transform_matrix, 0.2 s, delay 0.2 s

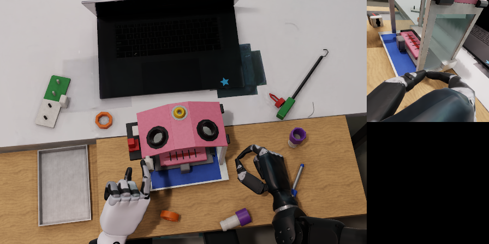R 449 -125 62, 44 83 -33, 90 -40 19, 0, tips 10 98 159, 10 127 172, -5 100 117, -19 108 113, -38 117 111. L 393 96 181, 99 -7 -10, 4 -59 80, 41, tips 10 97 159, 11 161 162, 26 112 111, 34 109 111, 57 108 108. Camera 117 6 1117, 37 -1 -93, -3 -100 0
right matrix: -0.028 0.897 0.441 0.449 0.380 -0.399 0.835 -0.125 0.925 0.191 -0.330 0.062; gripper: 0.000; thumb: 0.010 0.098 0.159; index: 0.010 0.127 0.172; middle: -0.005 0.100 0.117; ring: -0.019 0.108 0.113; little: -0.038 0.117 0.111
left matrix: 0.114 0.040 0.993 0.393 0.803 -0.592 -0.068 0.096 0.585 0.805 -0.100 0.181; gripper: 0.041; thumb: 0.010 0.097 0.159; index: 0.011 0.161 0.162; middle: 0.026 0.112 0.111; ring: 0.034 0.109 0.111; little: 0.057 0.108 0.108

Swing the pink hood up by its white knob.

right matrix: -0.024 0.893 0.450 0.450 0.386 -0.407 0.828 -0.127 0.922 0.193 -0.335 0.062
left matrix: 0.041 -0.036 0.999 0.396 0.775 -0.630 -0.054 0.084 0.631 0.776 0.002 0.172; gripper: 0.039
